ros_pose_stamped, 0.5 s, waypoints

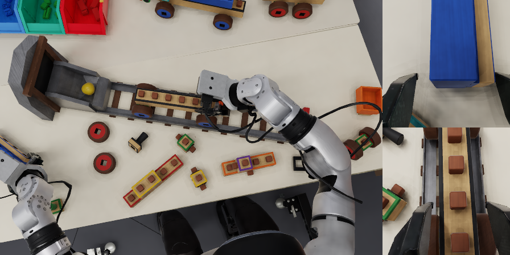R 368 0 94, 23 67 -71, 94 -33 -1, 43. L 300 444 32, 50 50 -71, 71 -71 0, 59. Camera 138 62 822, 23 -4 -97, -17 -98 0
right_pose: {position: {x: 0.3684, y: -0.0003, z: 0.0944}, orientation: {x: -0.755, y: -0.533, z: -0.310, w: 0.224}}
right_gripper: {position: 0.0428}
left_pose: {position: {x: 0.2996, y: 0.4438, z: 0.0322}, orientation: {x: -0.855, y: -0.353, z: -0.351, w: 0.147}}
left_gripper: {position: 0.0591}

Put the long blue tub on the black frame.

right_pose: {position: {x: 0.3693, y: -0.0006, z: 0.0935}, orientation: {x: -0.756, y: -0.531, z: -0.309, w: 0.227}}
right_gripper: {position: 0.0434}
left_pose: {position: {x: 0.3039, y: 0.4451, z: 0.0242}, orientation: {x: -0.859, y: -0.351, z: -0.345, w: 0.142}}
left_gripper: {position: 0.0579}
